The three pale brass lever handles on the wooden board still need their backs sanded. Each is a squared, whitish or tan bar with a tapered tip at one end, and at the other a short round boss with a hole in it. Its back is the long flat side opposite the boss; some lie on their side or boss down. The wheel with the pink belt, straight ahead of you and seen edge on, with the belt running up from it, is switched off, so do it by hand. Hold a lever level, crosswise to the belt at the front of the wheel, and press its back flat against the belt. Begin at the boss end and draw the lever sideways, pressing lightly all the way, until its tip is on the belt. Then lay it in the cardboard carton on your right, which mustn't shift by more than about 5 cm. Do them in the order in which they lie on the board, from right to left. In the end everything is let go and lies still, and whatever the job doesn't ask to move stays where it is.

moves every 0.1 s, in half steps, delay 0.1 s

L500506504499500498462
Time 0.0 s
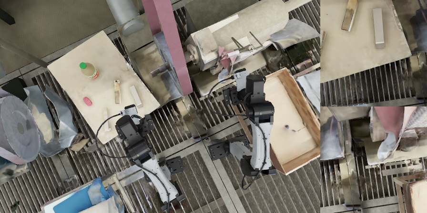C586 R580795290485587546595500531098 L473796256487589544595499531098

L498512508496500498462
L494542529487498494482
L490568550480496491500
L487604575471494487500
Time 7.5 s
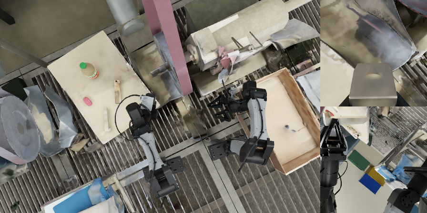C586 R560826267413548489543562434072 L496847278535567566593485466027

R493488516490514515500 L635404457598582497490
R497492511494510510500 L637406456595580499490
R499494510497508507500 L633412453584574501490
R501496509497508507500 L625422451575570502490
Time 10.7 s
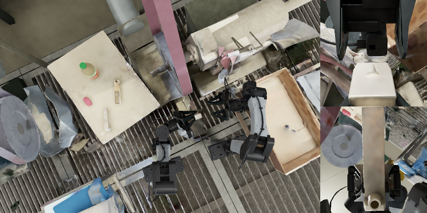C586 R559824270410542493534562429085 L544825263590500544535563430027

R469516495498500501513
R450522490
R435522485490502503500
R431516483484506505500
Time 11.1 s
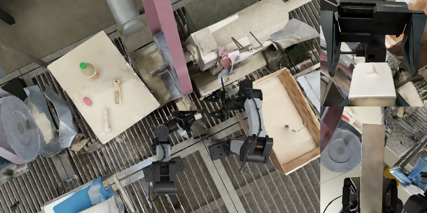C586 R556830271411544494537566434097 L544825263590500544535563430027

R439512480477506504500
R446510479473506505500
R458508481477506504500
R466504478479506503500
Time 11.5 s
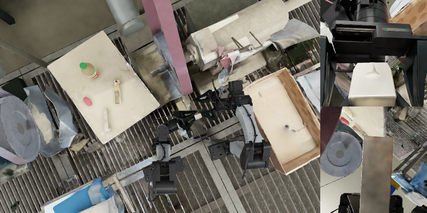C586 R546834271410544495536565433097 L544825263590500544535563430027

R477498481481504504500
R484494481486502504500
R488494484490500503500
R491492485495498503500
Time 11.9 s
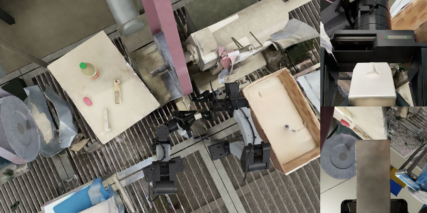C586 R544835271410544495534561428097 L544825263590500544535563430027

R492492486
R492492486
R493492488
R495494491
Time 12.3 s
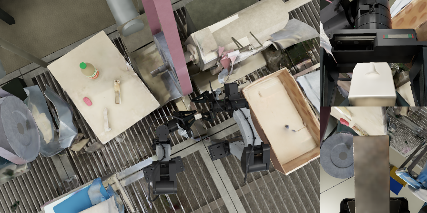C586 R543835269410543494534560428097 L544825263590500544535563430027

R497498495
hold
hold
hold
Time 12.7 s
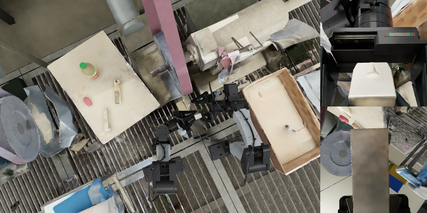C586 R543834269410542494533560427097 L544825263590500544535563430027

hold
R501500502500500500460
R501500502500500500460
R501500502500500500460
R501500502500500500460
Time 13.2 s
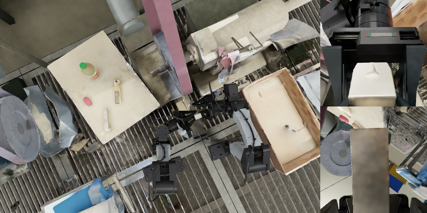C586 R543834269410542494533560427053 L544825263590500544535563430027

R501500502500500500460
R501500502500500500472
R501500502500500500474
R501500502500500500474
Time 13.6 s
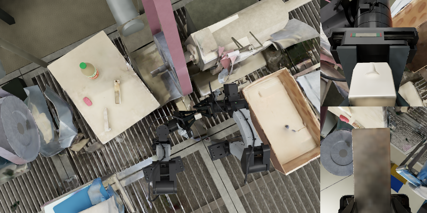C586 R543834269410542494533560428027 L544826263590500544535562430027

R501500502502500499474
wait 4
L498500501500500500534
L498500501500500500534
L500500500498500501526
R496490500500498507490 L500504500
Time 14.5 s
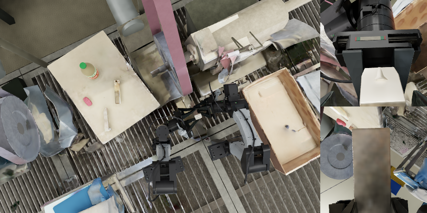C586 R544836269411546494536559428027 L544825263590499544535563431059

R494488501498498508490
R494486501498500508490
R499482503500500507490 L492502495
R504482502501500506490 L486502492
